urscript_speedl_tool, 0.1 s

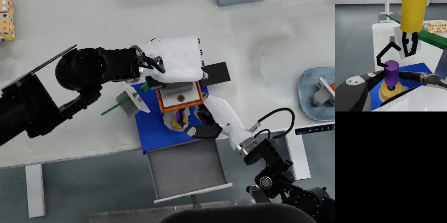R 28 1041 299, -97 25 4, 4 -1 100, 19, tips -15 124 191, -16 171 200, -26 128 150, -48 134 144, -69 139 137. L 21 877 320, 6 98 -19, 97 -2 23, 51, tips 57 120 194, 59 192 202, 60 136 146, 80 139 136, 101 145 128. Camera 1181, 0 96 29, 100 0 0

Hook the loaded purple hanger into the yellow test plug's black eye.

speedl(in_tool([0.000, 0.000, 0.000, 0.00, 0.00, 0.00]), a=5) # right
rq_move(255) # right
set_thumb([0.000, 0.000, 0.000]) # right
set_index([0.000, 0.000, 0.000]) # right
set_middle([0.000, 0.000, 0.000]) # right
set_ring([0.000, 0.000, 0.000]) # right
set_little([0.000, 0.000, 0.000]) # right
speedl(in_tool([0.000, 0.000, 0.000, 0.00, 0.00, 0.00]), a=5) # left
rq_move(165) # left
set_thumb([0.000, 0.000, 0.000]) # left
set_index([0.000, 0.000, 0.000]) # left
set_middle([0.000, 0.000, 0.000]) # left
set_ring([0.000, 0.000, 0.000]) # left
set_little([0.000, 0.000, 0.000]) # left
